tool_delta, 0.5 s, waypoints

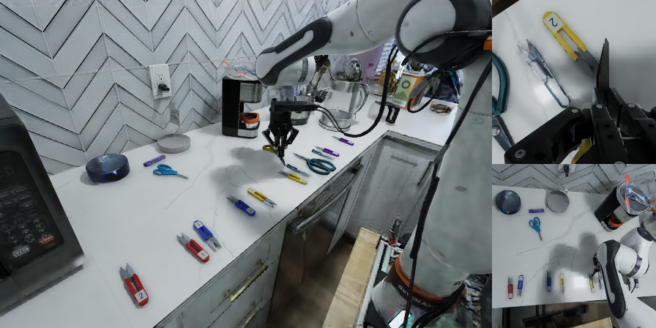R 145 413 733, 9 93 -36, -98 1 -22, 12. Camera 478, 3 53 85, 100 -5 0

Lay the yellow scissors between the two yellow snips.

R571522527514497462488
